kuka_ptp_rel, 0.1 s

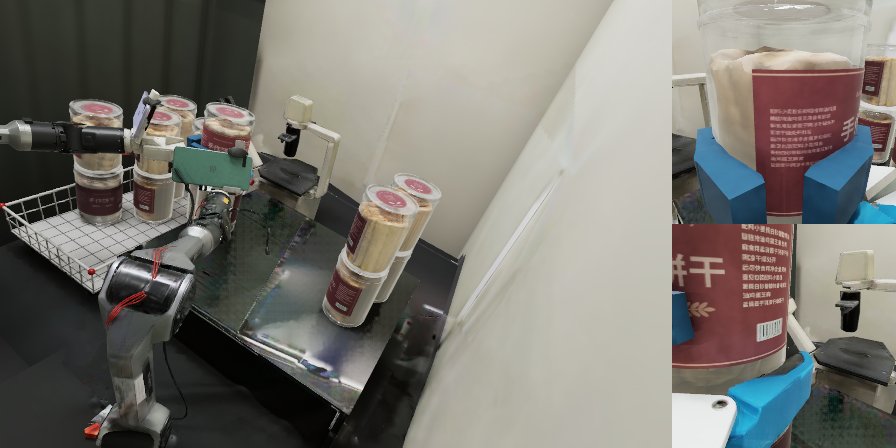R joints 23 87 -63 -26 -26 164, 491 -14 337, 81 58 -3, 58 -81 -2, 106. L joints -15 88 -75 68 -28 70, 479 -7 393, 71 -70 8, -70 -71 3, 111. Camera -252 -529 800, 84 21 -51, 39 -87 29

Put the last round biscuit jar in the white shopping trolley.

R: PTP_REL {A1 -0.10, A2 0.09, A3 0.05, A4 -0.01, A5 -0.24, A6 -0.17}
R: GRIP(85.3)
L: PTP_REL {A1 -0.09, A2 0.02, A3 -0.17, A4 0.35, A5 0.20, A6 -0.41}
L: GRIP(84.6)
